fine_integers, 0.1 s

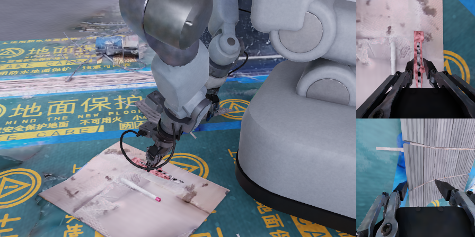R 253 -101 38, 28 -20 -94, 75 -57 35, 69. L 270 253 32, 40 -7 -91, -17 -99 0, 24. Camera -155 941 674, 38 -77 -51, -90 -44 0
25339,-10067,3825,25237,12581,2335,6929,26952,25343,3190,30247,-2547,6390,2351

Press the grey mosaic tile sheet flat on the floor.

24865,-10229,2487,25198,12566,2272,7030,26874,25852,2035,30293,-2563,6384,0
